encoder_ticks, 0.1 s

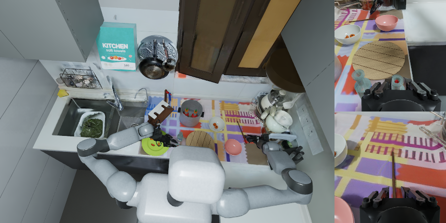R joints 44 11 -117 72 89 -8 -20, 547 -570 50, 63 15 -76, 23 -97 0, 29. L joints -5 -37 58 -106 -44 22 37, 386 -10 130, -1 -76 -65, -100 0 1, 27. Camera -89 42 1349, 52 3 -85, 9 -100 2
2553,2177,715,2872,3065,1960,1820,29,1993,1624,2706,843,1548,2298,2471,27

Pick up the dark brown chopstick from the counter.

2482,2237,715,2831,3125,2011,1823,29,1944,1637,2707,828,1572,2341,2523,34
